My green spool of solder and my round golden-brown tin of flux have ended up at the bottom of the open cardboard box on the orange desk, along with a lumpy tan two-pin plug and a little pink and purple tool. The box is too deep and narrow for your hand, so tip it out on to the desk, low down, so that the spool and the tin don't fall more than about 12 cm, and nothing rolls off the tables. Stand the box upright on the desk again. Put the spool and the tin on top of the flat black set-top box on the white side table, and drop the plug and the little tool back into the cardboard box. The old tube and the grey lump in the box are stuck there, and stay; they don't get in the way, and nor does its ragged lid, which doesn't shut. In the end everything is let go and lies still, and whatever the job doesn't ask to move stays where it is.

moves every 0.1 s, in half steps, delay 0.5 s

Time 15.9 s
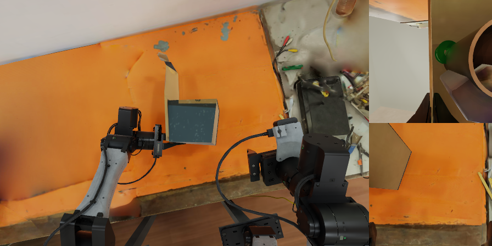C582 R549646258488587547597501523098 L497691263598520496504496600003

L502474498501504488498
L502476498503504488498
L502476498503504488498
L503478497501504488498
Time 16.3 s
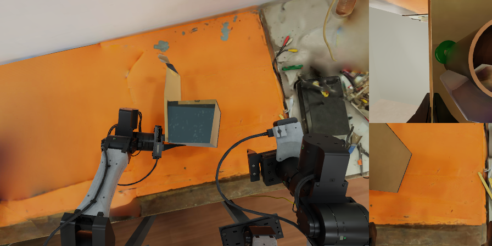C582 R549646258488587547597501523098 L498690262598517495505500600003

L501482494499504487498
L501484494498504489498
L501484494498504489498
L501486494498502489498
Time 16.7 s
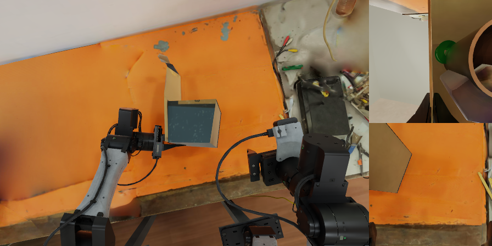C582 R549646258488587547597501523098 L498689262598517495505499600003

L501486494498502489498
L502488492496502489498
L502488490496502489498
L502488490496502489498
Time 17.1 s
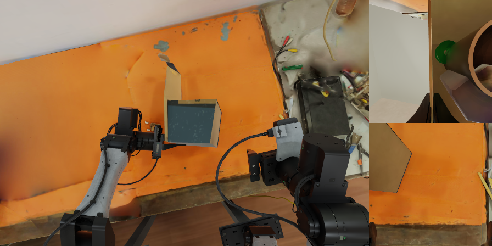C582 R549646258488587547597501523098 L498688262598516495506498600003

L502486490498502491498
L501478494500504492498
L501474496502504490498
L501474496502504490498
